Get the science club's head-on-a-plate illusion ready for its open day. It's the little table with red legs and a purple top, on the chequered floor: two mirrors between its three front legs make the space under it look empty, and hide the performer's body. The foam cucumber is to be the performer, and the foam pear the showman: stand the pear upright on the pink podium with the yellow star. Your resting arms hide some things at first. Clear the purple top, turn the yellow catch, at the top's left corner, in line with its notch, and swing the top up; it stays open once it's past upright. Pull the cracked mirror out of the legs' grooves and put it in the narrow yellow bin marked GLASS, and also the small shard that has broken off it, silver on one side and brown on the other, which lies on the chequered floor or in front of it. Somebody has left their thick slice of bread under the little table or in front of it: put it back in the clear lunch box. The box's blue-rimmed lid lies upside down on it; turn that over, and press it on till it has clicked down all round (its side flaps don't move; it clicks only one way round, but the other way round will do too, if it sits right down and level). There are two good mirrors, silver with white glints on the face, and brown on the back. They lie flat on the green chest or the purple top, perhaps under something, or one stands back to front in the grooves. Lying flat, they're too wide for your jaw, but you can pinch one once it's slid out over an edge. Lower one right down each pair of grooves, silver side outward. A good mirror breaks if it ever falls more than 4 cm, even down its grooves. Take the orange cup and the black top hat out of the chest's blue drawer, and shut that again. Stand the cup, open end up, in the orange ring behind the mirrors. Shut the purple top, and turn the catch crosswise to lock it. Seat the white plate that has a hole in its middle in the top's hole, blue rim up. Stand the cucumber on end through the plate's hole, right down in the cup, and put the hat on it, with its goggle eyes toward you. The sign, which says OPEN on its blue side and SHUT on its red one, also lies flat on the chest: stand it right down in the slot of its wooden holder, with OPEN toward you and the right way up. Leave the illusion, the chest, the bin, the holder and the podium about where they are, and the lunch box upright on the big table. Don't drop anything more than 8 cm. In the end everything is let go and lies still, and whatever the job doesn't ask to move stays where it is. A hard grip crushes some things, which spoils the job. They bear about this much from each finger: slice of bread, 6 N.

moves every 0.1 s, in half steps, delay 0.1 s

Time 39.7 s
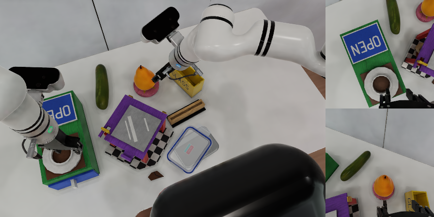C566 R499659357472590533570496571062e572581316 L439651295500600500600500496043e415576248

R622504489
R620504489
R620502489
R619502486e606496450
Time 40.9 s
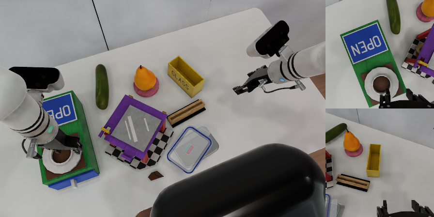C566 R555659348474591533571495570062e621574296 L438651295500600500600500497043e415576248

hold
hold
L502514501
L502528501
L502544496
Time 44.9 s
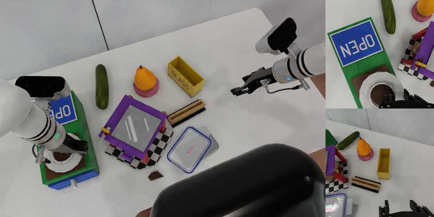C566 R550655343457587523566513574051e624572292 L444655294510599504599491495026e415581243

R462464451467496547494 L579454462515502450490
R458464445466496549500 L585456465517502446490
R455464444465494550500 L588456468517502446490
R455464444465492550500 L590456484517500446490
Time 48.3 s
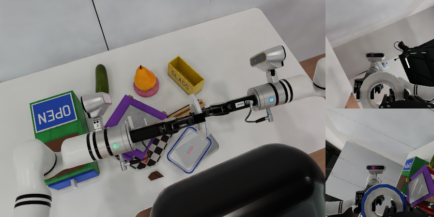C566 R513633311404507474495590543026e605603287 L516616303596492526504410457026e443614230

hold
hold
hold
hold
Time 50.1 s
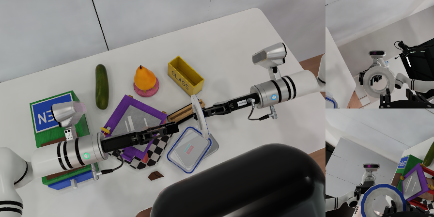C566 R516637312405518473504589545026e607600289 L501618297596495526507410457042e433610226

R558564542522494449490 L418526438497498518500
R562566544522492449490 L417526434497498518500
R562566544523492447490 L415528433497496518500
R561564546523494447490 L415528433496496520500
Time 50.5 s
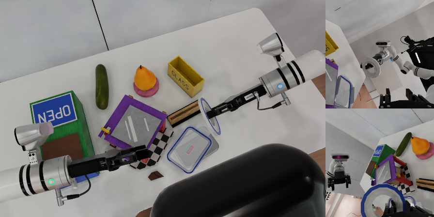C566 R527650320419553474532576557026e612590295 L485623285596507527518411459042e426606216

R563564547523492447490 L415526433496498520500
R563564547523492447490 L416526431496498520500
R560560548525492447490 L415526433497498518500
R560560548524492449490 L415526433497498518500
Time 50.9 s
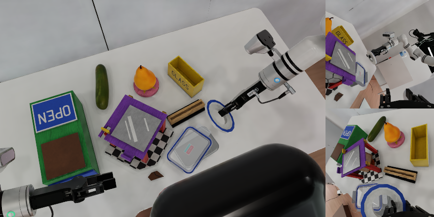C566 R540664328447583481554550568026e611582302 L469629272594521528532414460042e420599206

R559560549524490449490 L419524435497496518500
R556558548522490449490 L423524436497496518500
R546556544521490452490 L439518450496498514500
R542558540519490456490 L453512462496498509500
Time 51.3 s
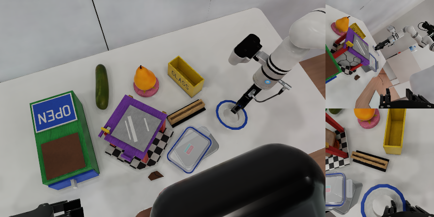C566 R554677336482598493563517576026e604578308 L453635260590534529543418462042e416593200

R524556525514494473490 L476504481
R506552511507496490490 L492498494
R498530504 L500496500
R498510499 L500496500e494490498
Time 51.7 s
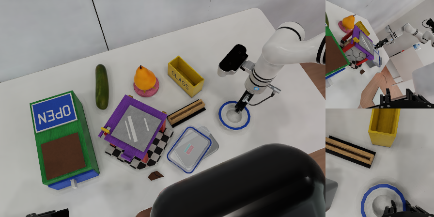C566 R559687341499600500562501578026e596582311 L449636256588537529546419463042e414591199

L500496500e494490498
L497496501
hold
hold
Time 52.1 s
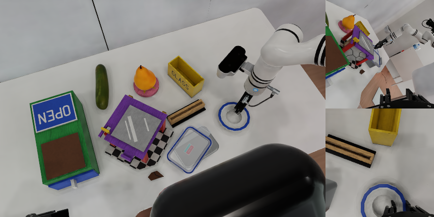C566 R559688341499600500562501579026e596582311 L449636256588537529546419463042e414590199

hold
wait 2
R499504502
R499508502
R500510500
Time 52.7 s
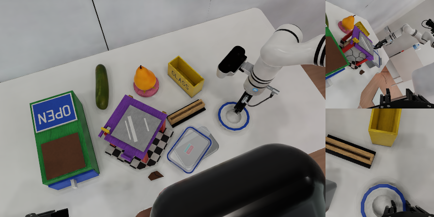C566 R559688341499600500562501579026e596583311 L449636256588537530546419463042e414590199

R500510500
R501510498
R501512498
R500500500
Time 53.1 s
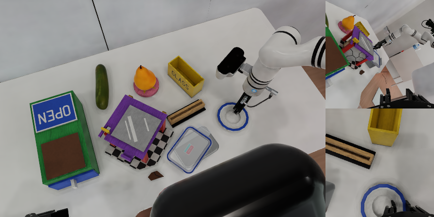C566 R558690341499600500562500579026e595583311 L449636256588537530546419463042e414590199

hold
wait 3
R503498499500500500517
R503498499500500500517
R504498502500500500514
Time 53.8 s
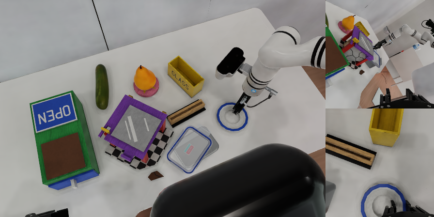C566 R558690341499600500561501579032e595583311 L449636256588537530546419463042e414590199

hold
R502478501
R499456502
R489426515
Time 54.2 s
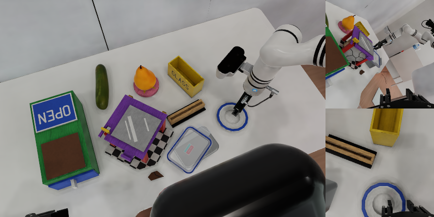C566 R558687341499600500561501579041e595581312 L449636256588537530546419463042e414590199

R479408524
R466396533
R463396534
R448400519
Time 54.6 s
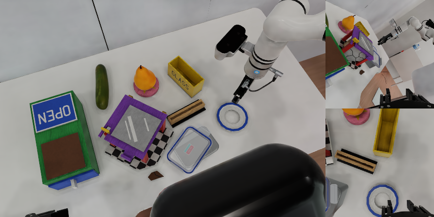C566 R553669345499600500562501579041e595573315 L449636256588537530546419463042e414590199

R440404503
R426430468
R419452446
R420480422498498499500
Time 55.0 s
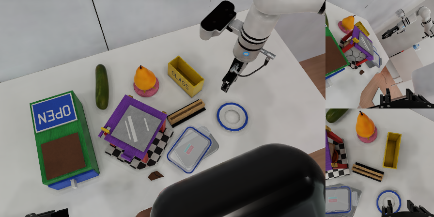C566 R541653342499600500563500578041e588565319 L449636256588537530546419463042e414590199

R423492417
R427500412
R424500413e434524502
R424500413e425526498
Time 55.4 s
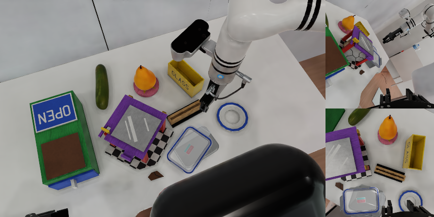C566 R526651326499600500564501577041e577566321 L449636256588537530546419463042e414590199

R421500410
R421500410500496500500
R424500409
R425506411
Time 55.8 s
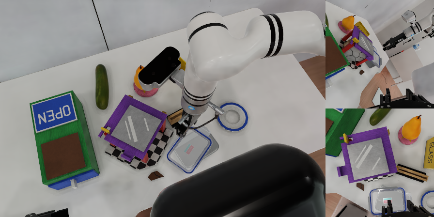C566 R510651308499600500564501577041e562570319 L449636256588537530546419463042e414590199

R427514412501498498500
R434542420
R438564426
R457584447
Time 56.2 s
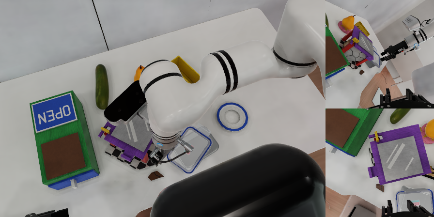C566 R496657292500600500564500577041e545574313 L449636256588537530546419463042e414590199

R469594461
R487582479
R494562484
R498532495
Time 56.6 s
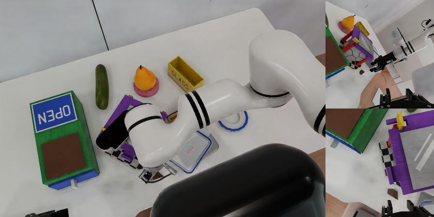C566 R491674286500600500563500578041e538582306 L449636256588537530546419463042e414590199

R500510496
hold
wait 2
R500518500
R501536498
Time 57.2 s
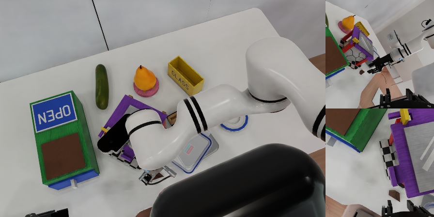C566 R491677286500600500563500578041e538584304 L449636256588537530546419463042e414590199

R503550497
R502556494
R502546496
R501534494e491500492
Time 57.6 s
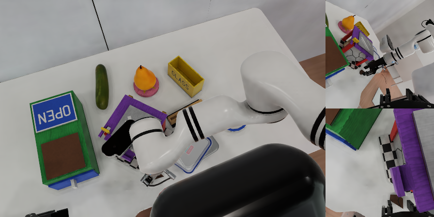C566 R491686286500600500563500577041e538588302 L449636256588537530546419463042e414590199

R499518497e492492499
R498504499
hold
hold
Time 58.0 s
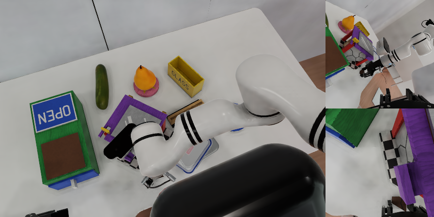C566 R491690285500600500563500577041e537588301 L449636256588537530546419463042e414590199

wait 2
R500502500
R500504500
R500504500
R500504500e492488503
R501506498e490486502
R500500500
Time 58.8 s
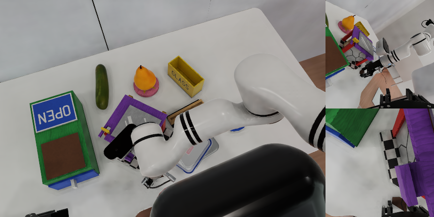C566 R491690285500600500563500578041e537587301 L449636256588537530546419463042e414590199

hold
R500498500
R500496500
hold
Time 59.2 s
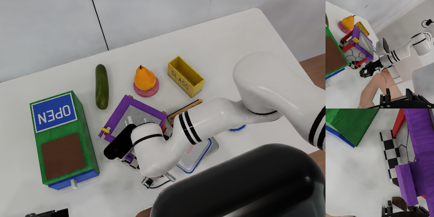C566 R491690285500600500563500578041e536586301 L449636256588537530546419463042e414590199

hold
R501500503
R498500504
R498500504500498500480
R499500502500498500480
